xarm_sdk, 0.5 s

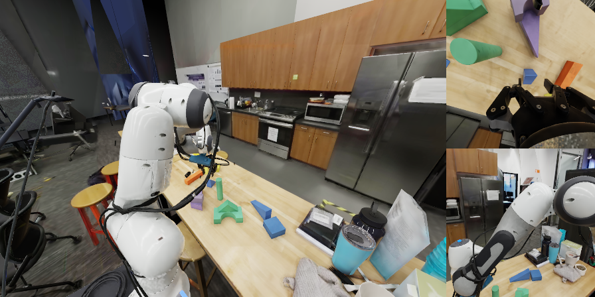R 535 201 108, 3 2 -100, -10 99 1, 62. Camera -103 -315 688, 77 47 -44, 50 -86 -5
arm.set_servo_cartesian([534.6, 201.2, 108.1, 179.2, 1.6, -174.1])
arm.set_gripper_position(596)

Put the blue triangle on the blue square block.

arm.set_servo_cartesian([549.6, 205.0, 102.0, 179.9, 0.3, -175.5])
arm.set_gripper_position(598)
